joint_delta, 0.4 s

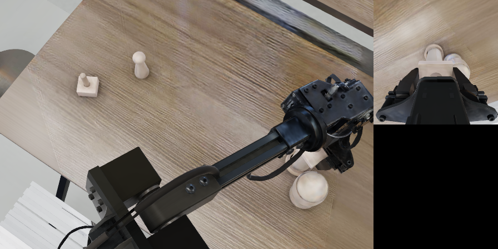R joints -24 14 4 2 72 1, 313 -140 105, 0 -1 -100, -46 -89 1, 44. Camera 59 -96 748, 28 17 -95, 53 -85 0

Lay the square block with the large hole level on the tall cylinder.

R500501504503499500507
